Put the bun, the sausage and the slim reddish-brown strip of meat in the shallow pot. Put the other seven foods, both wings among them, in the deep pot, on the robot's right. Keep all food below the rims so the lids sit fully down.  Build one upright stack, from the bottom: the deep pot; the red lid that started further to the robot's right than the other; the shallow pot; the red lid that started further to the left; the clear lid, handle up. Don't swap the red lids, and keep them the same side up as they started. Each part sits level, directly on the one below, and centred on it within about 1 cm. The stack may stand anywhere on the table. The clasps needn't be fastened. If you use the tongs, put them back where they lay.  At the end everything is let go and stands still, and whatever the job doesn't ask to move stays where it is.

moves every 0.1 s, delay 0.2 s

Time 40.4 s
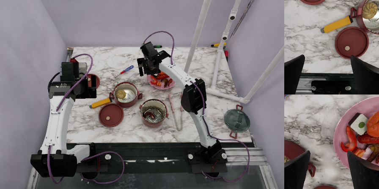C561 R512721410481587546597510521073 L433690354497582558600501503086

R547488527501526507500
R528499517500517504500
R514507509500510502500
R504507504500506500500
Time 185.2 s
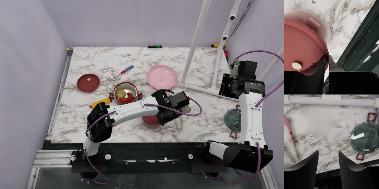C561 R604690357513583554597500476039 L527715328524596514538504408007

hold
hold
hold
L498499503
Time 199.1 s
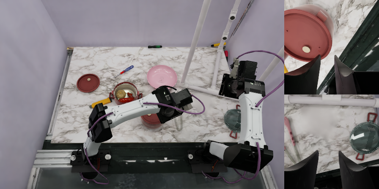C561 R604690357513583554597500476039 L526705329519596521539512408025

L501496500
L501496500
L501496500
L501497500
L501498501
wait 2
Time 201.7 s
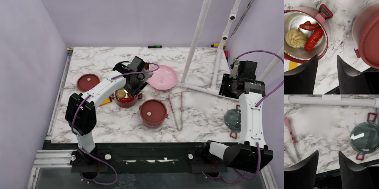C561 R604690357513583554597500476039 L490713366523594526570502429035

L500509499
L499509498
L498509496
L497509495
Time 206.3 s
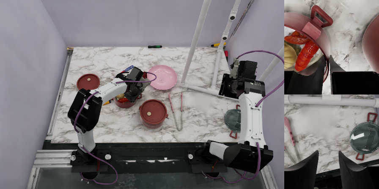C561 R604690357513583554597500476039 L489733367524594524570500429009

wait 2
L501488499500500500492
L502476498
L502459491498503501492
L503445486498505501492
L508435473497510501492
L511432462496515502492
L519437453497519502492
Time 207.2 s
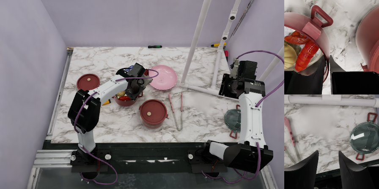C561 R604690357513583554597500476039 L491723366524595522569500427009

L524444449497521502492
L530456447498522502492
L533462447499521501492
L535474452500519500492
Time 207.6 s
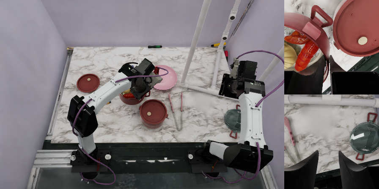C561 R604690357513583554597500476039 L500704355527594519555501417009

L535484457500516499492
L526501469499511500492
L518513479498506501492
L509516491498502502492
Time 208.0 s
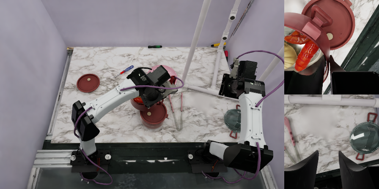C561 R604690357513583554597500476039 L513694340533593514536502407009

L504515499498499502492
L502513502
L502512503
L502511503
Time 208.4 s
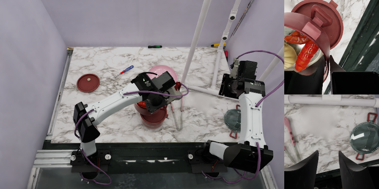C561 R604690357513583554597500476039 L516695335533594512532501405009

L502511503
L502510503
L502507502
L501503502
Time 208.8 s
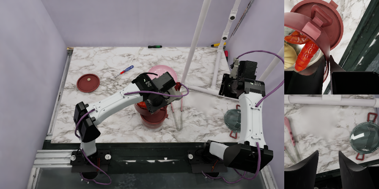C561 R604690357513583554597500476039 L516696335533594512533501405009

hold
L499498501
hold
hold
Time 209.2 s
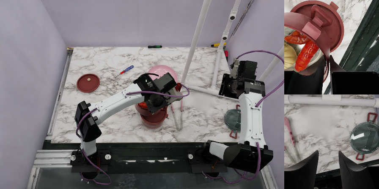C561 R604690357513583554597500476039 L517698336532594511533500405009

L499499500
L499499500
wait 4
L506504494
L513509487501500500492
L521513482
L527516478
L526519482502501499492
L520522489
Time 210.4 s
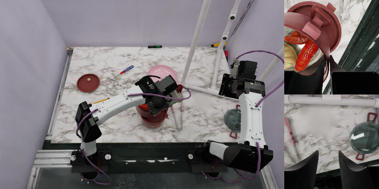C561 R604690357513583554597500476039 L519700333532594512533500406009

L509521497
L503518501501499501492
L502512502
L503505502
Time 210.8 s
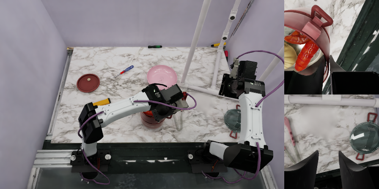C561 R604690357513583554597500476039 L524706329531594511532500405009

L504504502
L503503501
L502503501
L502503501
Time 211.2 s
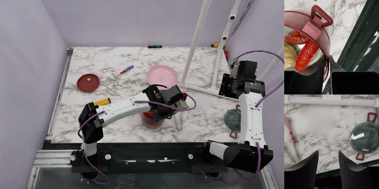C561 R604690357513583554597500476039 L524707329532594511532500405009

L501503501
L501503500
L500503500
L500502499
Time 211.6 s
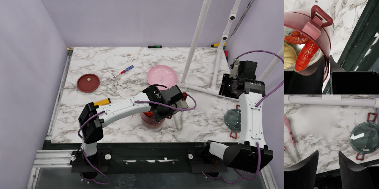C561 R604690357513583554597500476039 L524707329532594512533501405009

hold
hold
L499500501500500500518
L498500502499499500518
L496491500499500501516
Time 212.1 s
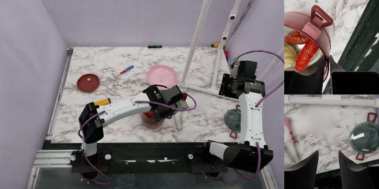C561 R604690357513583554597500476039 L524708329532594512533501406009

L494483495498501502500
L493472494497501503500
L492464493497501503500
L495467494497501502500
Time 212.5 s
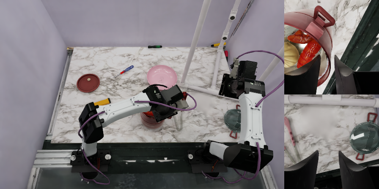C561 R604690357513583554597500476039 L524706330532594514533503406026

L496473494497501502500
L495486493496501503500
L494495493496501504500
L492501492495501504500
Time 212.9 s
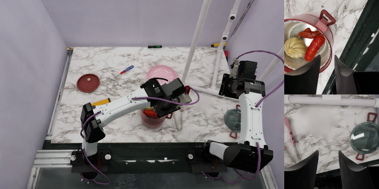C561 R604690357513583554597500476039 L526695331535592516534504406026

L493501493496501504500
L495500493496501503500
L496499493496501502500
L497499494497501502500
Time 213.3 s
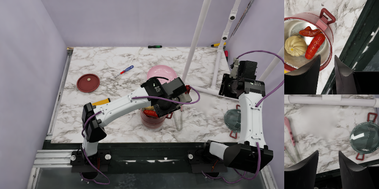C561 R604690357513583554597500476039 L525694331533593516534504406026

L498499496
L500499496
L500500498
hold
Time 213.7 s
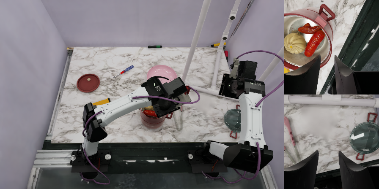C561 R604690357513583554597500476039 L524694331531594514534503406026

hold
hold
hold
hold
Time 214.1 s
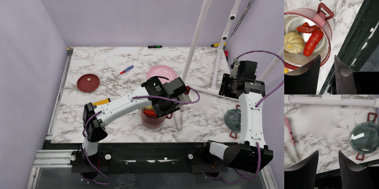C561 R604690357513583554597500476039 L524694330531594513533502406026

L496491506500498500500
L491482511500496501500
L475483526499490501500
L458491539499483503500
L440505552497477505500
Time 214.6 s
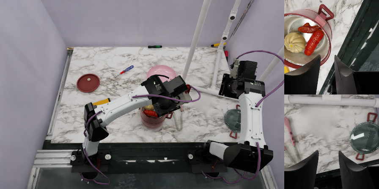C561 R604690357513583554597500476039 L524691331532594513534502406026

L432509557498474504500
L428511556499474503505
L430510555501474501505
L433511556503474499505
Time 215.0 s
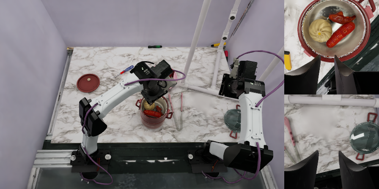C561 R604690357513583554597500476039 L508694348523596516555500416026

L434514557504474498500
L433517557505474498500
L433518556505475499500
L433520556506475499500
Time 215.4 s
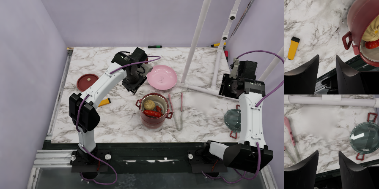C561 R604690357513583554597500476039 L486699365516597520577500436031

L433523556506475499500
L432532555505475500500
L431538554504475501500
L432539552504475501500
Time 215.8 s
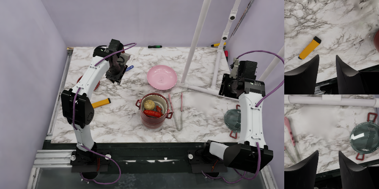C561 R604690357513583554597500476039 L465704381512595528592500460031

L432538551506475500500
L440536545506478500500
L446532542508480501500
L466527529506487501500
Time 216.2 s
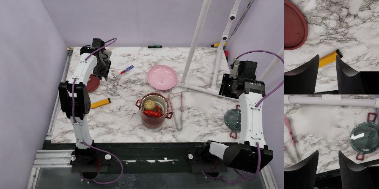C561 R604690357513583554597500476039 L444717395505595530599500484031

L481525518504492501500
L492515510503496501500
L494510505502497501500
L495508501501497501500
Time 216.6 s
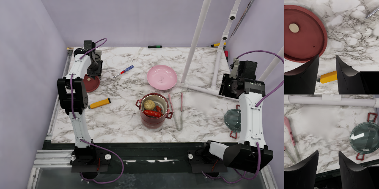C561 R604690357513583554597500476039 L434725403502595533600500496031

L495508500500497502500
L495508499500497502500
L495507498500497502500
L495506498
